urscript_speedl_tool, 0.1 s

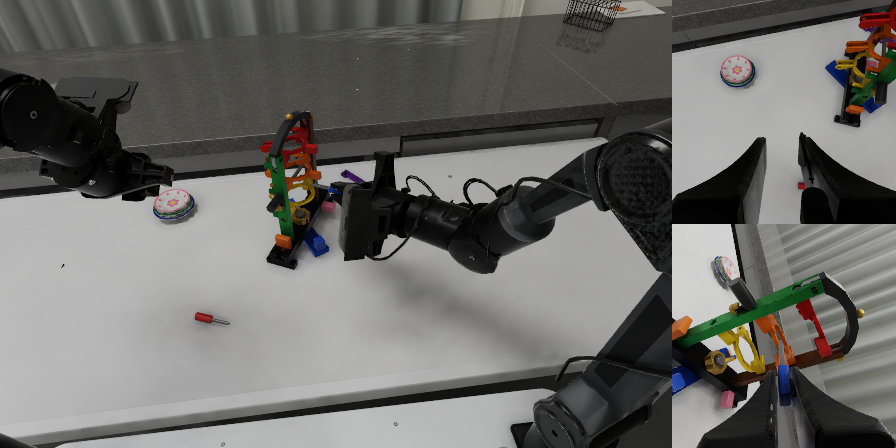R -10 424 505, -70 19 68, 12 -91 39, 7. L -259 351 443, 7 78 62, 99 1 -13, 25. Camera 582, -3 70 72, 100 4 0

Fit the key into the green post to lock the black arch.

speedl(in_tool([0.031, 0.028, -0.006, -0.18, 0.09, -0.40]), a=5) # right
rq_move(255) # right
speedl(in_tool([0.085, 0.121, 0.039, -0.11, -0.08, 0.15]), a=5) # left
rq_move(191) # left
